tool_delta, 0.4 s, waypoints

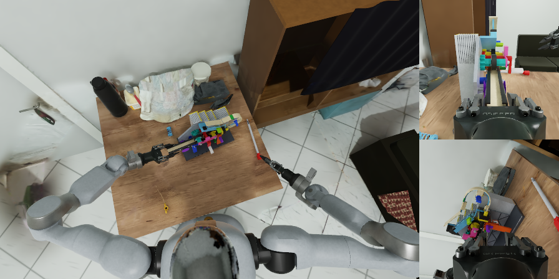R 249 1091 322, -70 26 67, 38 92 5, 33. L -186 1126 380, 88 26 39, 41 -1 -91, 46. Camera 1264, -1 93 36, 100 1 0

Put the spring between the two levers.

R500500500500500500501 L501500499501500500505
